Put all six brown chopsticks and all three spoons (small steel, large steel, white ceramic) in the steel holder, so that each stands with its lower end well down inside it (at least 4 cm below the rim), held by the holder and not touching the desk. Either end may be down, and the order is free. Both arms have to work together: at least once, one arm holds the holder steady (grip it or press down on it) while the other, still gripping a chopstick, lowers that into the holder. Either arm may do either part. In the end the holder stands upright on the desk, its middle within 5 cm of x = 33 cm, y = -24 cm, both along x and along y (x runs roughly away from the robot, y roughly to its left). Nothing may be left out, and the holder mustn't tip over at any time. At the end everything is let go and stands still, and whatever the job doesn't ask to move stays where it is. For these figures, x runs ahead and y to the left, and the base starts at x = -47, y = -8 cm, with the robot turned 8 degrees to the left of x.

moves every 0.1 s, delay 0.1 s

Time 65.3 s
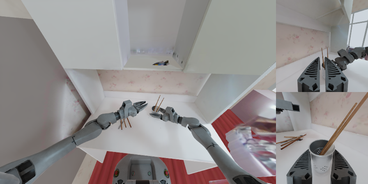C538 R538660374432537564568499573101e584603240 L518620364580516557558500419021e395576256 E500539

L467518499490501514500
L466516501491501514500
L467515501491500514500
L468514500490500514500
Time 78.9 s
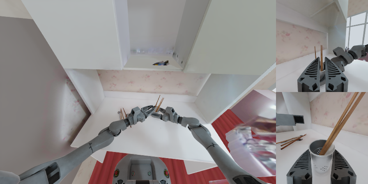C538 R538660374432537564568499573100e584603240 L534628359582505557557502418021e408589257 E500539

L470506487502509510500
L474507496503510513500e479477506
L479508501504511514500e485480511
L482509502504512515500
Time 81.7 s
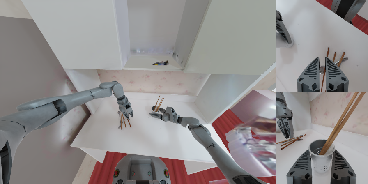C538 R538660374432537564568499573100e584603240 L482658353522598496421515441025e407549301 E500539

L492499507504507508500
L495501502502506507500
L497501500501506506500e509483512
L497501501501505505500e508480512
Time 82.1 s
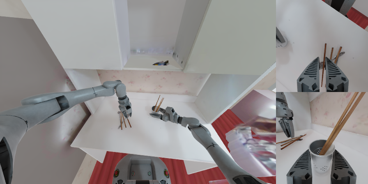C538 R538660374432537564568499573100e584603240 L477660354510599498415508449025e410546304 E500539

L498494508503503503500
L499496505502504503500
L497501501501505505500e509487509
L498500501501503503500e509483510
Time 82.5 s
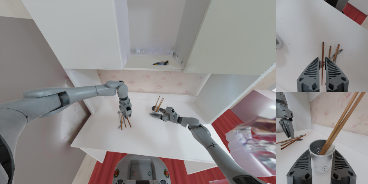C538 R538660374432537564568499573100e584603240 L475660354503600499411503454025e412541307 E500539

L503494506
L504494504
L503498499
L502499498
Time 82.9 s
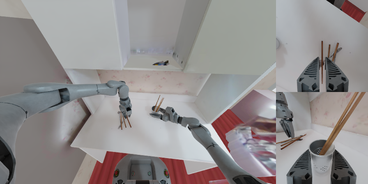C538 R538660374432537564568499573100e584603240 L475660355502600501410502456025e414537309 E500539

L502499499
hold
hold
hold
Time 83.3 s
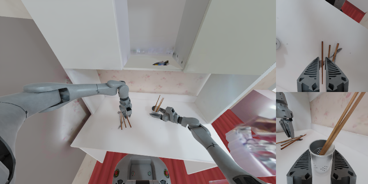C538 R538660374432537564568499573100e584603240 L475660355502600501411502455025e414537309 E500539

hold
L500503500
L500506500
L500509500
L500512500e510491507
L499512500e511489508
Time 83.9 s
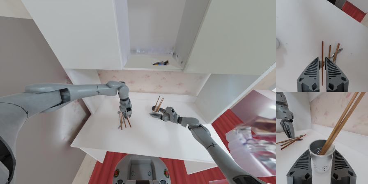C538 R538660374432537564568499573100e584603240 L475663354502600500411502455025e415538310 E500539

L501504508
L502505506
L500509501
L500509500e509495506
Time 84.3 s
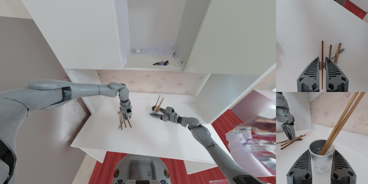C538 R538660374432537564568499573100e584603240 L475666355503600500411502455025e417535312 E500539

L499509500e510493506
L502500506
L502501504
L500504501
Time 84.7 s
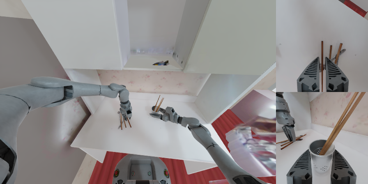C538 R538660374432537564568499573100e584603240 L475669355502600500410502456025e420534313 E500539

L500505500e507496504
L500506500e508495504
L502501504
L501500503
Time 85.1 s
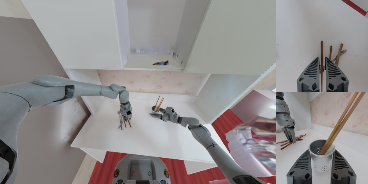C538 R538660374432537564568499573100e584603240 L475671355502600500410502455025e422533314 E500539

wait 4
L500502500
L500502500500500501500
L500502500
L499503500
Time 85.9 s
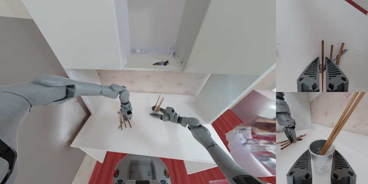C538 R538660374432537564568499573100e584603240 L475671356502600501411502455025e422533314 E500539

L498503499
L499502499e505495503
L500502499e506494503
L501499503
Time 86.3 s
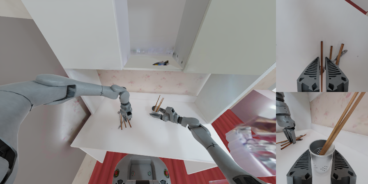C538 R538660374432537564568499573100e584603240 L475673355501600500410501455025e423533315 E500539

L501501502
hold
L500502501
L500500500
hold
L499499500
hold
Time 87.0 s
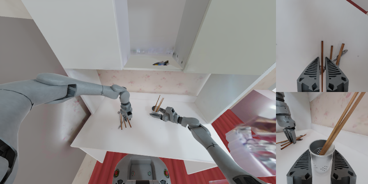C538 R538660374432537564568499573100e584603240 L475673355501600500411501455025e424532315 E500539

hold
L500499501
L500499501500500500491
L500499501500500500491
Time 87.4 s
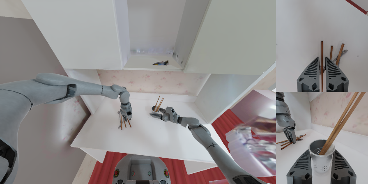C538 R538660374432537564568499573100e584603240 L475672355501600500411501455023e424532315 E500539

L500500500500500500485
L500500499500500500488
L500500499500500500492
L500500500500500500494
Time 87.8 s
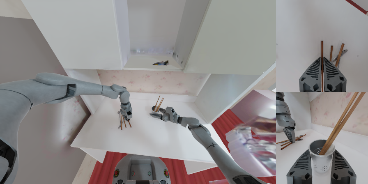C538 R538660374432537564568499573100e584603240 L475672355501600500410502455007e424532315 E500539

L499501500500500500495
L499501500500500500495
L500494500
L501488500
L503477501
L506468502
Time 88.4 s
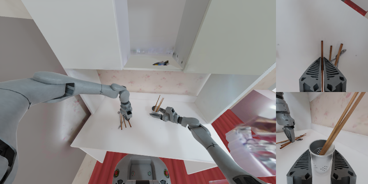C538 R538660374432537564568499573100e584603240 L475669355501600500410501456007e423530315 E500539

L508470504
L508476504e505481503
L505487503e506486503
L504493504
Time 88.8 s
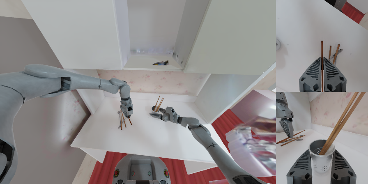C538 R538660374432537564568499573100e584603240 L477659355501600500411501455007e422524315 E500539

L502498501
hold
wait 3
L506497500499497497506
L510494500498494494500
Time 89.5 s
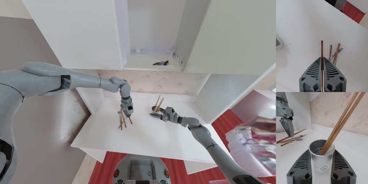C538 R538660374432537564568499573100e584603240 L478658356502600500411502455007e422522315 E500539

L515489501497490490500
L517487501497487487500
L517486501497486486500
L516486500496486486500
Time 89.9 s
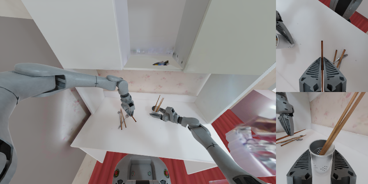C538 R538660374432537564568499573100e584603240 L486653355518598498419513442007e417522313 E500539

L517486501496486486500
L517487501497485486500
L517487500496486487500
L516486500496486487500
